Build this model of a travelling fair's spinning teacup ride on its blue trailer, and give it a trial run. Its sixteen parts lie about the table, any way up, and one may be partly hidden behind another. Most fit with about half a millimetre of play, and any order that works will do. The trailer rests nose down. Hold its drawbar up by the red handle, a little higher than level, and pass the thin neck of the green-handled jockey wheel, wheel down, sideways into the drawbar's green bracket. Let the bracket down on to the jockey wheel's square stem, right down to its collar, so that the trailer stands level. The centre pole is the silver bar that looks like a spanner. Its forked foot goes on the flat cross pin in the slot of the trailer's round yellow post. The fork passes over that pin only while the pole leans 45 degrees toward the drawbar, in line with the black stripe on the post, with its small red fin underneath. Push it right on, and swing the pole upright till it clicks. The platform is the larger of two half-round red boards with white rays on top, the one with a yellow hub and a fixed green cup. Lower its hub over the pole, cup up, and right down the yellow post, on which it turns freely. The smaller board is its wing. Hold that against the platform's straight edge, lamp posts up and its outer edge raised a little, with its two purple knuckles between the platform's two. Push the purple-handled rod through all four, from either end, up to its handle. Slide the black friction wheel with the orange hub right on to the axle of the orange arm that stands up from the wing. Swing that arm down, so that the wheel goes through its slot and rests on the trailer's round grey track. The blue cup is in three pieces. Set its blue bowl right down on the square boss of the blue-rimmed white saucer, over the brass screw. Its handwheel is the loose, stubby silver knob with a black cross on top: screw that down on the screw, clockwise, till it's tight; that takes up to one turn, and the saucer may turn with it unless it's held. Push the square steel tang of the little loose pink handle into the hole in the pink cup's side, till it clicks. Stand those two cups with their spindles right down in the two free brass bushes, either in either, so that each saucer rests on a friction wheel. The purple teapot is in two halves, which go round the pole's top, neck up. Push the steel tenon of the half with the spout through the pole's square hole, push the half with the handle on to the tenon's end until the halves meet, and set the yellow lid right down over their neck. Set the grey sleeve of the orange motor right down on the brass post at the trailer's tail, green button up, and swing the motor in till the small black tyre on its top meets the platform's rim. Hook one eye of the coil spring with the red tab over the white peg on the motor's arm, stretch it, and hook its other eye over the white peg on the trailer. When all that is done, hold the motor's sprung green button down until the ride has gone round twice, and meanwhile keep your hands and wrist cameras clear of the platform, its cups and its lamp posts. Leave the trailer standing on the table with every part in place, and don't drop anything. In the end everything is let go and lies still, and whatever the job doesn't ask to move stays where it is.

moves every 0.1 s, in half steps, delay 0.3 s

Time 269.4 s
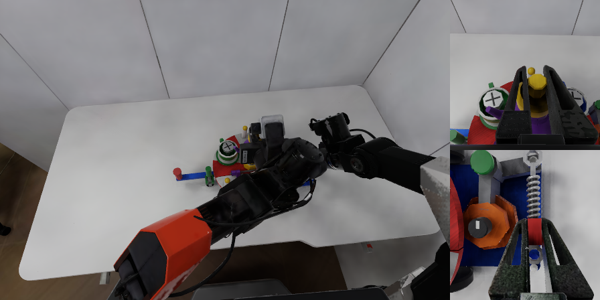C560 R564653333493586550599500514009 L519614330484525595599502516014

L504506498
L504504498
L504502498
hold
hold
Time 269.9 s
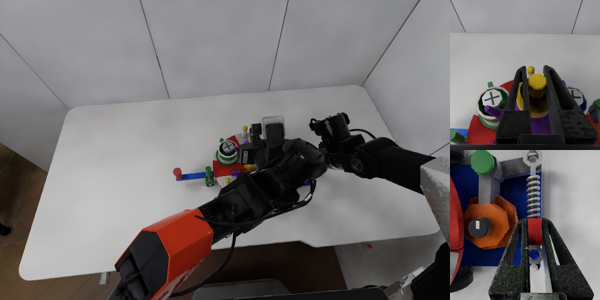C560 R564653333493586550599500514009 L520614330485525595599502515014

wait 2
L498498500
L496498500500500498490
L496504500
L496510502
L496510502
L496512502
